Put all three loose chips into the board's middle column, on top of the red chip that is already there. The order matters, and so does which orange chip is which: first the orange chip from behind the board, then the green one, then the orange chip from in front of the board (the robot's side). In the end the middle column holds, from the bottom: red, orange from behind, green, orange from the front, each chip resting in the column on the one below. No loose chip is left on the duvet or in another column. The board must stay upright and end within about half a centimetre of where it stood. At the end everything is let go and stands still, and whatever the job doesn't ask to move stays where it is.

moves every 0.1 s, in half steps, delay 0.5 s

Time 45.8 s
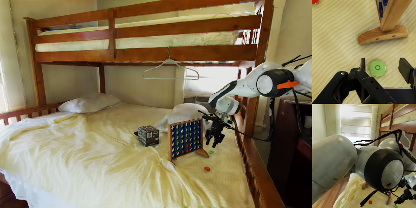C512 R592620480461587470462515591057e625507393

hold
hold
hold
R503512497
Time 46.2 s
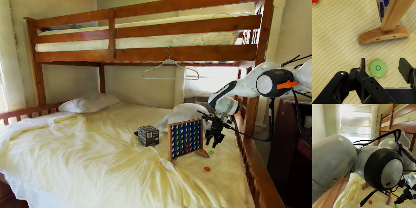C512 R591620480462587470462515591057e624507393

R505522496
R507530497502500499500
R506534500
R506530504
R505528507506500500500
R503526507507498502500
R503528507507498502500
R502530506505498502500
R500530506505498502500
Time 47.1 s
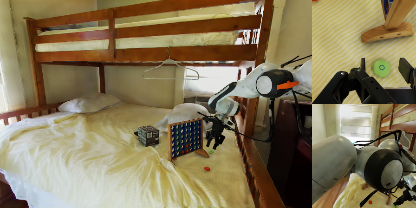C512 R592622478463587469462516591057e624508393

R500524506506496504500
R499518509508496503500
R498512511508496503500
R497510510506498504500
